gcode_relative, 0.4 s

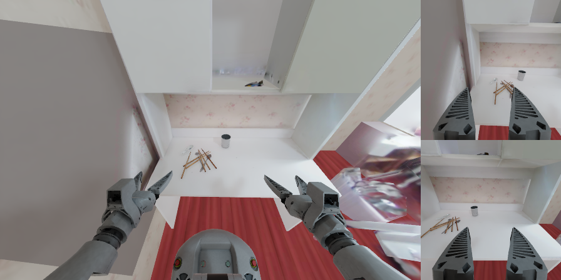R 343 -271 258, 93 -3 -37, -3 -100 1, 119. L 353 258 276, 94 0 -33, 1 -100 2, 119. Base. Camera 56 23 699, 78 1 -63, 0 -100 -1

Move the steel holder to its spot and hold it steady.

M100 (base) 16.0 -12.0 0.3
